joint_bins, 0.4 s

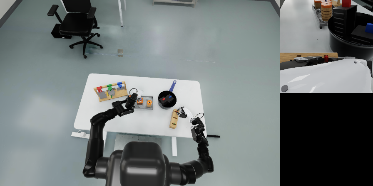R joints 12 -37 73 71 -81 20 -3, 452 -315 19, 22 89 -41, 97 -24 0, 7, tips -54 123 195, -56 169 188, -63 128 153, -84 130 144, -104 131 134. L joints -78 6 -13 -61 82 -26 35, 532 24 87, -5 -35 -93, 96 -26 4, 23, tips 38 128 191, 44 180 195, 56 130 159, 76 134 150, 96 137 141. Camera 67 10 1147, 43 2 -90, 7 -100 2

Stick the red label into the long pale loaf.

127 121 134 142 137 132 115 0 128 128 128 128 128 128 128 128 128 128 128 128 128 128 128 128 128 128 128 128 128 128 77 128 128 128 128 128 128 128 128 128 128 128 128 128 128 128
